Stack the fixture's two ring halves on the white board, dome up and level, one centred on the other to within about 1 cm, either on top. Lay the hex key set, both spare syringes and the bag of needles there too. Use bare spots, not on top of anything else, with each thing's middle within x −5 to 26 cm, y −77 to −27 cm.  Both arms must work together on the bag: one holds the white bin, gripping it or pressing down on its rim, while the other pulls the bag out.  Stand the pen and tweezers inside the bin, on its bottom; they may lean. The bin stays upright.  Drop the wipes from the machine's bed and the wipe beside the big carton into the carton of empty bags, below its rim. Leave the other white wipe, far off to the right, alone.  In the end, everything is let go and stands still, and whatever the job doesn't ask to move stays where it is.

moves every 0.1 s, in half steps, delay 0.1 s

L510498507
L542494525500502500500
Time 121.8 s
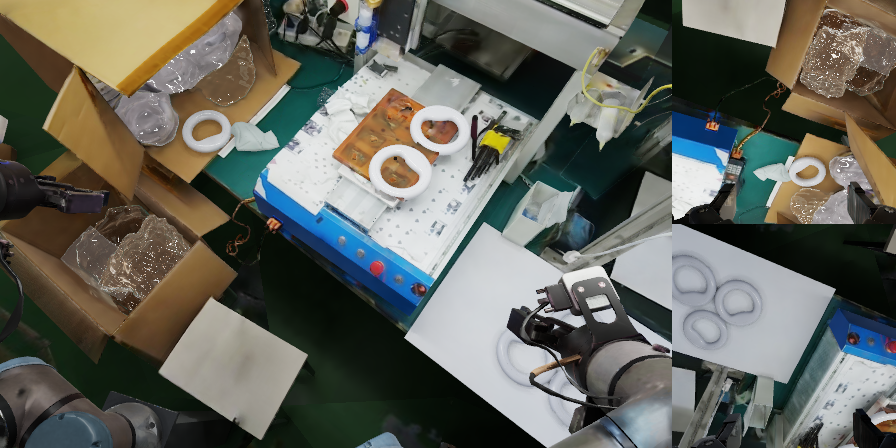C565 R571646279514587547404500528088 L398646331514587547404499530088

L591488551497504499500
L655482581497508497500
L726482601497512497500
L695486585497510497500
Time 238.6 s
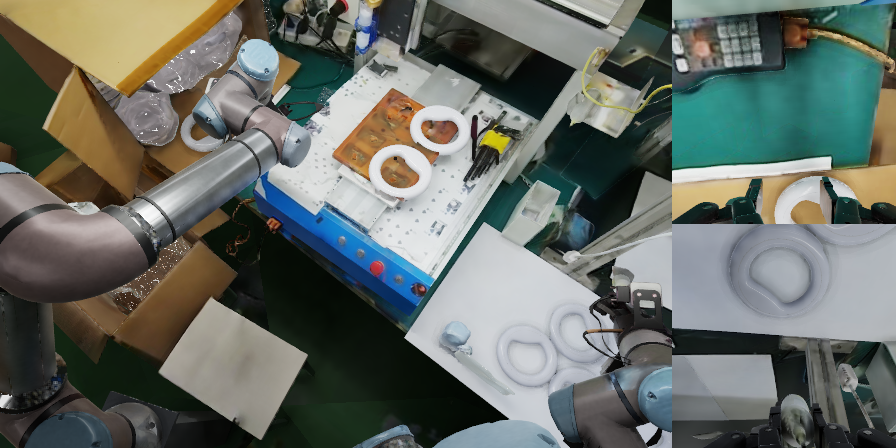C565 R644707298541569560417502555027 L440719419472593525433500426049

R697640386504508500490
R653612406503506501490
R644618397504506500490
R622608401504506500490
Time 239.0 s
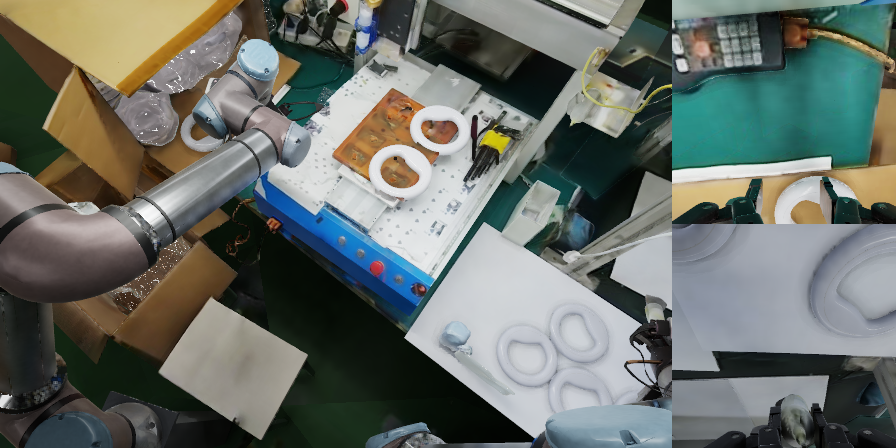C565 R666722286543568560418501558027 L440719419472593525433500426049

R598592416504506500490
R568566438
R543540463
R522522481
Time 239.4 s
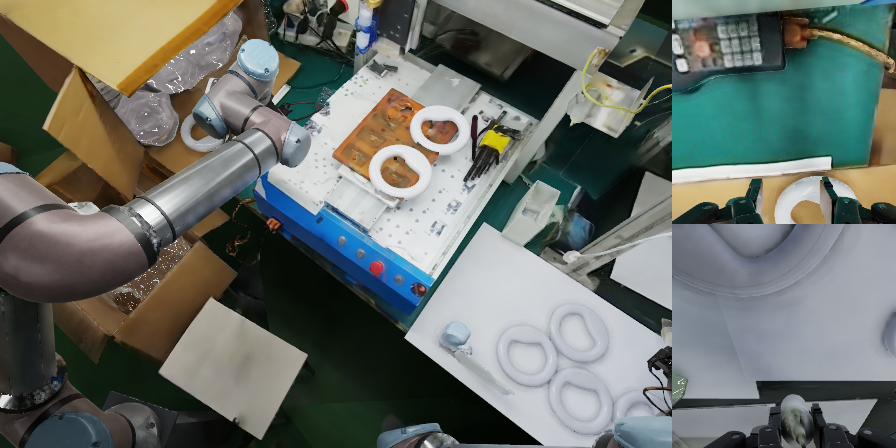C565 R679733276544567560420500560027 L440719419472593525433500426049

R511510491
R505504498
R504502498
hold
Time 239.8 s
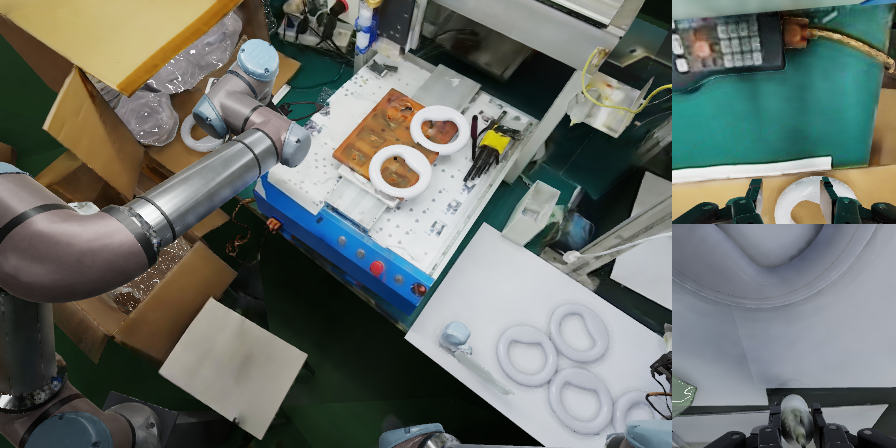C565 R680735274544567560420499560027 L440719419472593525433500426049

hold
R501524497
R496564491
R492586488
R491576489
R492556493
R494534496
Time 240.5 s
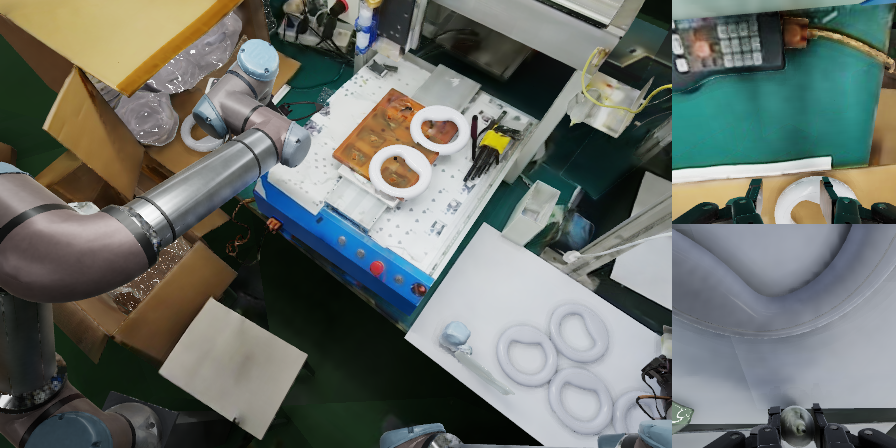C565 R680742273545566560420500560027 L440719419472593525433500426049

R495518498
R497510499
R497506499
R497506499
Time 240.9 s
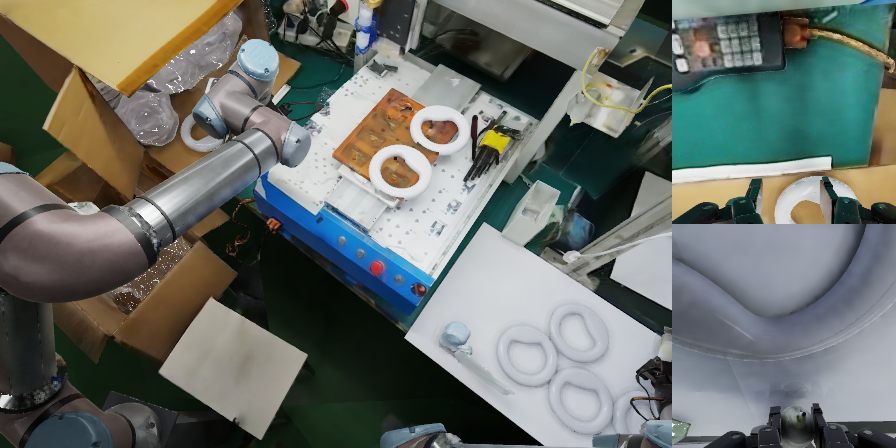C565 R680745273545566560420500560027 L440719419472593525433500426049

R498504501
R498504501
R498504501
R498504501
R498504501
hold
R497502499498500501514
R497500499498500501514
R497498499498500501514
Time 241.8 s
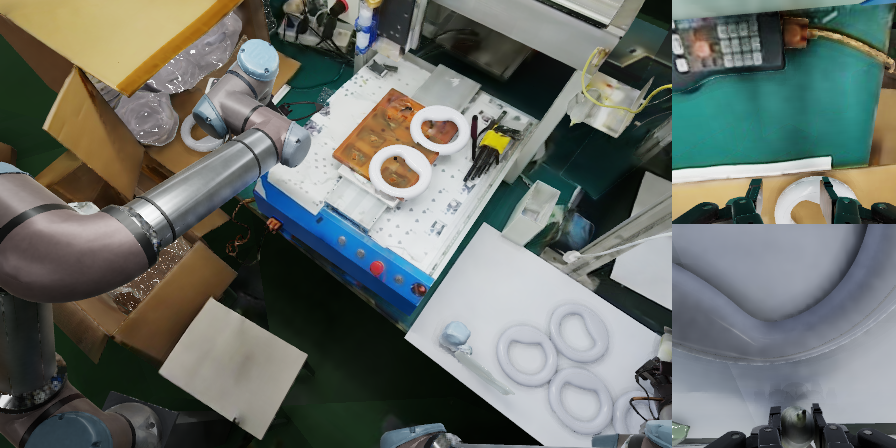C565 R680746272545567560420500560027 L440719419472593525433500426049

R497496497500500500514
R476458482500500500512
R458420466
R434394490505500496500
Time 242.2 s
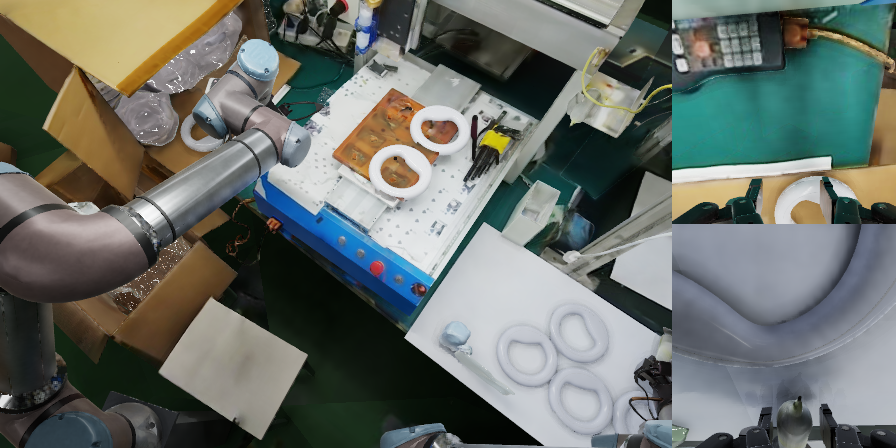C565 R678745272544567559420499560041 L440719419472593525433500426049

R417378520507502492500
R405374557510504489500
R399374581514504487500
R420404570510504489500
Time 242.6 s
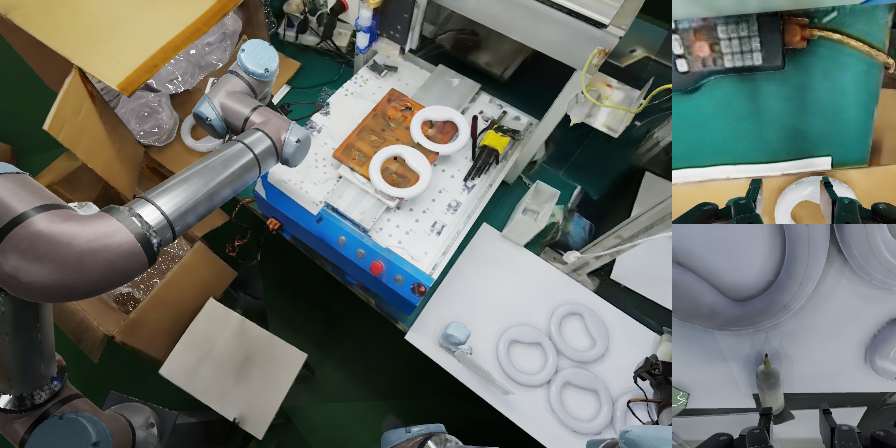C565 R670732273546565561421500561040 L440719419472593525433500426049

R418404575510504489500
R416402580510504489500
R409394590512504488500
R402386598514504487500
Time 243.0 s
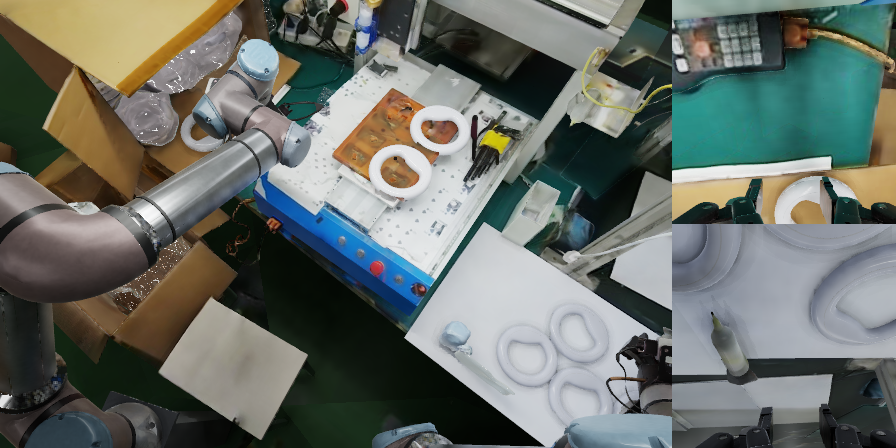C565 R659720282550560562422501562040 L440719419472593525433500426049

R423410577511504491500
R419406579511504491500
R416402582510504489500
R407392591512506488500
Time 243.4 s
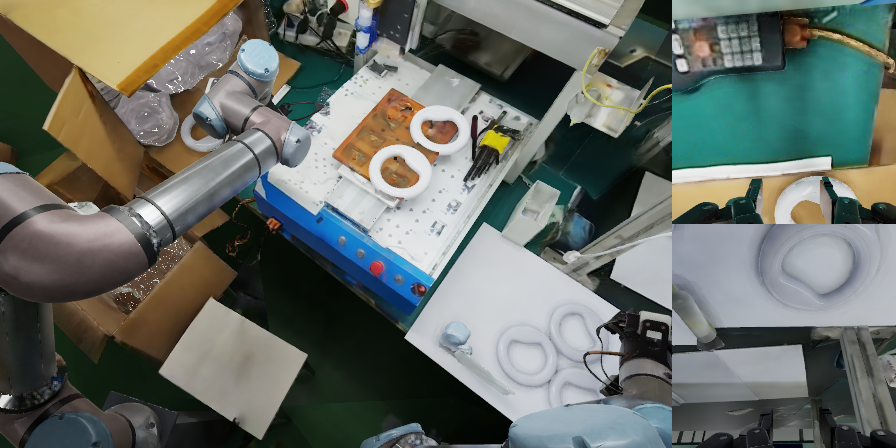C565 R649708293554555564423501564040 L440719419472593525433500426049

R400384598514506487500
R420408576511504491500
R417406578513504490500
R416402580512504488500
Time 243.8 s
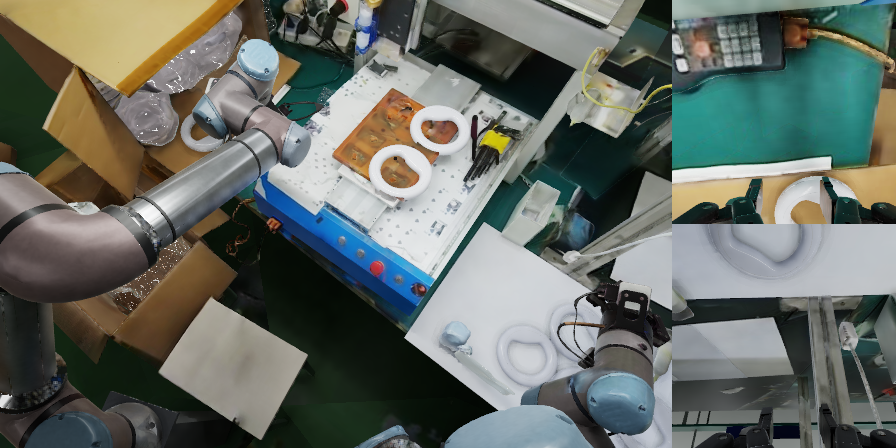C565 R638696303557549565424501565040 L440719419472593525433500426049

R409390590514504487500
R400382598514506487500
R421406578510504489500
R419402579511504491500
